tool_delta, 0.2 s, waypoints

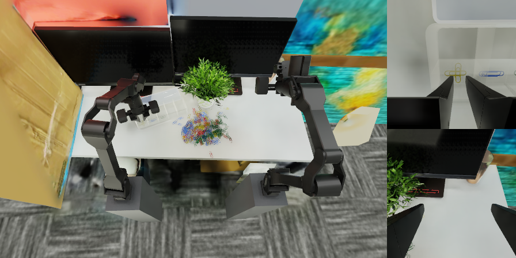R 329 617 538, -1 67 75, 100 -2 3, 86. L -240 852 502, 0 100 -2, 94 1 35, 15. Camera 890, 1 88 47, 100 -2 0

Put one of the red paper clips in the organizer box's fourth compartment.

R500500500500500500501 L500500488500500500501
